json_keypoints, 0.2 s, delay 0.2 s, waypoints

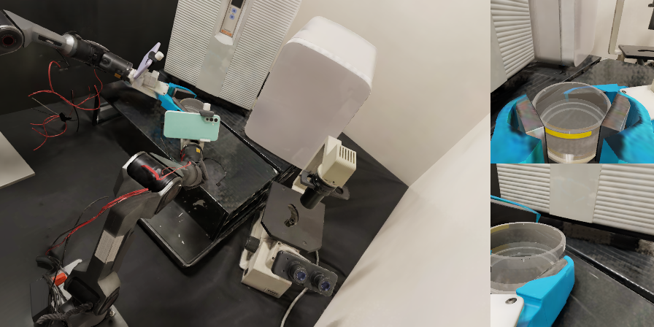R 524 13 9, 67 72 -15, 73 -68 -1, 99. L 520 17 51, 58 -79 -20, -81 -59 1, 96. Camera -169 -514 702, 68 27 -68, 61 -72 33
{"right": {"points": [442.9, -73.6, 26.8, 480.3, 53.9, 10.1, 567.2, -27.2, 8.4]}, "left": {"points": [450.4, 111.9, 76.0, 472.9, -17.2, 52.0, 566.4, 51.3, 50.9]}}

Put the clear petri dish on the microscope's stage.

{"right": {"points": [441.2, -76.0, 28.5, 480.3, 49.7, 12.1, 563.3, -27.3, 10.0]}, "left": {"points": [434.7, 134.4, 95.2, 459.1, 6.5, 72.0, 548.8, 72.3, 70.0]}}
